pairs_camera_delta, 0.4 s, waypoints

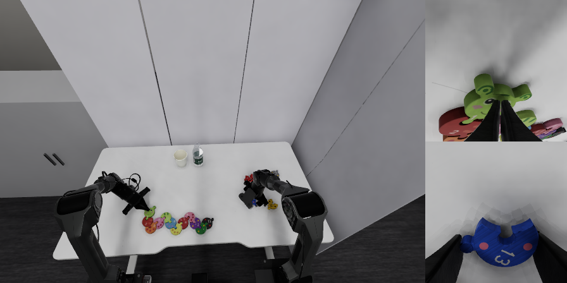R 201 292 912, -2 68 73, -58 -60 54, 60. L -312 320 870, 51 70 50, 66 -69 30, 0. Camera 880, 1 -69 -72

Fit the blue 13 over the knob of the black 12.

R: position x=-133 y=+24 z=-70 rotation rx=+0.6 ry=-0.9 rz=-2.0 grip=-11 | L: position x=-1 y=+4 z=+1 rotation rx=-0.2 ry=-0.3 rz=+0.8
